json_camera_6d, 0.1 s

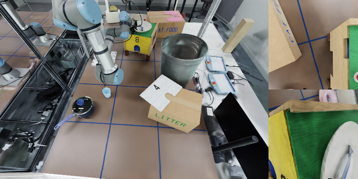R 16 -599 1209, 35 -8 93, 37 -90 -22, 23. L 160 -912 1356, 0 58 81, -33 77 -55, 36. Camera 991, 0 -57 -82
{"right": {"position": [0.016, -0.599, 1.209], "rotation": [-0.859, -0.421, 0.291, 0.370, -0.904, -0.215], "gripper": 0.023}, "left": {"position": [0.160, -0.912, 1.356], "rotation": [0.943, 0.272, -0.190, -0.332, 0.767, -0.550], "gripper": 0.036}}

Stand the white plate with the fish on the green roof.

{"right": {"position": [-0.002, -0.594, 1.163], "rotation": [-0.858, -0.422, 0.293, 0.371, -0.903, -0.216], "gripper": 0.023}, "left": {"position": [0.160, -0.912, 1.356], "rotation": [0.943, 0.272, -0.191, -0.332, 0.767, -0.549], "gripper": 0.036}}
